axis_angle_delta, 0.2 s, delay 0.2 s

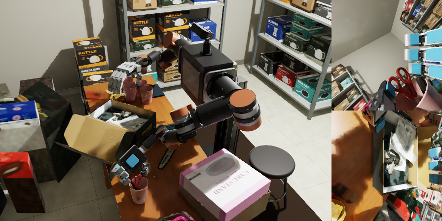R 393 -313 251, 5 15 -99, -98 -17 -7, 126, tips -101 -37 149, -153 -186 136, -124 -205 134, -97 -224 130. L 551 392 160, 10 88 46, 99 -7 -8, 41, tips -100 64 137, -106 126 140, -71 128 132, -44 142 127. Camera 786 1472 1305, -28 -78 -56, -94 34 0

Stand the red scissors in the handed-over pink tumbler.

right position: 0.0 0.0 0.0; rotation: -0.93 -0.22 -0.29 0.1; gripper: 12.8; thumb: 0.0 0.0 0.0; index: 0.1 0.1 0.0; middle: 0.1 0.1 0.0; ring: 0.0 0.0 0.0
left position: 0.0 0.0 0.0; rotation: 0.41 -0.44 -0.80 0.1; gripper: 5.7; thumb: 0.0 -0.2 0.1; index: 0.0 0.0 0.0; middle: -0.5 0.8 0.4; ring: -0.4 0.8 0.4
